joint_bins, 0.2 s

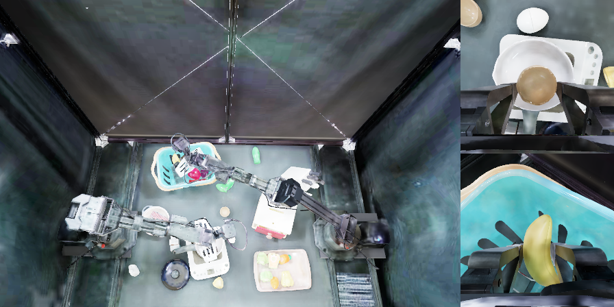R joints -23 60 -60 -2 44 21, 292 216 83, 30 64 -71, 77 -60 -22, 28. L joints -7 8 14 3 59 -28, -46 68 109, 3 -15 -99, -95 -31 1, 42. Camera -187 28 1252, 41 -3 -91, 0 -100 4

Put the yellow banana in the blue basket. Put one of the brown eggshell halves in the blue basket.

128 128 127 129 129 127 175 128 128 128 128 128 128 116
